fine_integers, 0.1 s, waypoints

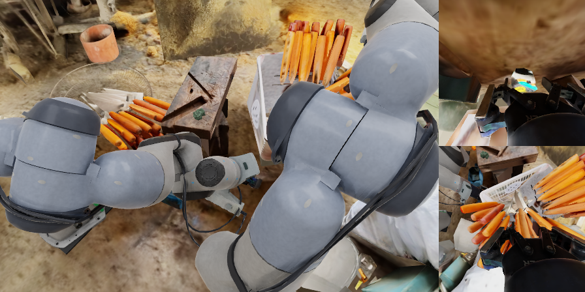R 611 -246 358, -7 45 -89, 98 18 2, 53. L 377 -69 30, 58 3 -81, -8 100 -2, 88. Camera -156 -339 958, 50 35 -79, 57 -82 0
61132,-24591,35776,-17601,-21251,-4380,5290,37738,-6894,2964,-1053,25149,116,8773

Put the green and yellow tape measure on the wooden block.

59047,-25795,37376,-17590,-21353,-4032,5233,38536,-6859,2250,-1098,24743,343,8779
